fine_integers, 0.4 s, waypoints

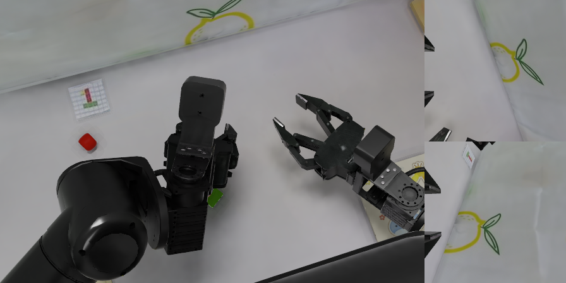R 339 -147 125, 84 48 -26, 50 -87 0, 46. L 337 -13 170, 52 -28 -80, -44 -90 3, 46. Camera 179 27 928, 18 -5 -98, -28 -96 0
33892,-14737,12474,-21903,-5893,-16828,4573,33725,-1316,17007,27660,-6303,8993,4621

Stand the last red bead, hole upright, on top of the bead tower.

33873,-14747,12484,-21880,-5875,-16841,4694,40621,-1391,14075,25744,-9737,10551,4730
